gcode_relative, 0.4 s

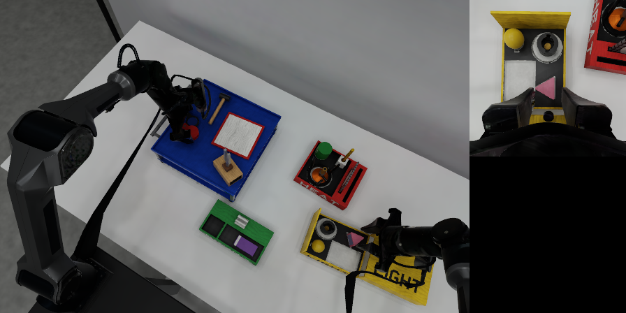R 424 -221 80, -5 37 -93, 99 12 0, 37. L 456 323 103, 14 -21 -97, 81 59 -1, 99. Camera 167 1 835, 34 20 -92, 52 -86 0

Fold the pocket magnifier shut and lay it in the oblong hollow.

T1 G91 G1 X0.0 Y0.0 Z0.0 A0.0 B0.0 C0.0 S35.9
T2 G91 G1 X-3.0 Y-1.7 Z-3.8 A-0.1 B0.4 C0.2 S99.4
